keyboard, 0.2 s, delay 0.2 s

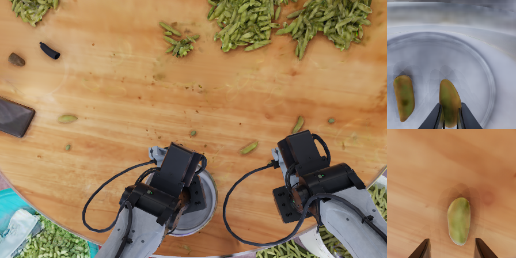R 160 797 60, 0 100 -1, 96 0 29, 32. L -63 797 78, 15 97 17, 96 -18 20, 13. Camera 836, -6 96 27, 100 6 0

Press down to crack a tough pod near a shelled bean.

L> w1 x4
